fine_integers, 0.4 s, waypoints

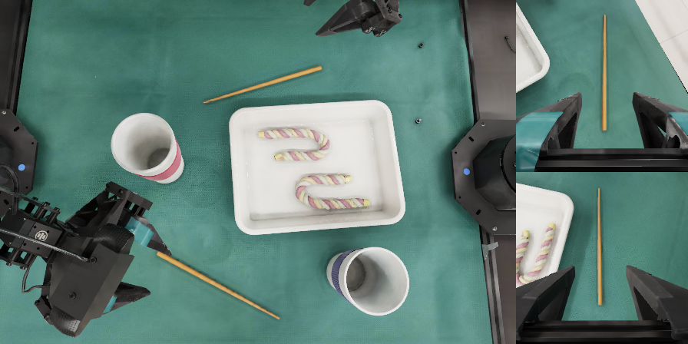R 200 -97 188, -21 61 -76, 95 32 0, 44. L -165 118 187, -29 -57 -77, -90 44 1, 49. Camera -131 3 678, 19 -3 -98, 1 -100 3
19982,-9676,18784,-14722,-20406,-5361,4390,-16465,11838,18696,13302,-21313,4663,4861

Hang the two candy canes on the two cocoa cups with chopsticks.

20667,-11981,4662,-14319,-19817,-5904,4316,-15022,14015,4410,12556,-20332,5546,4752
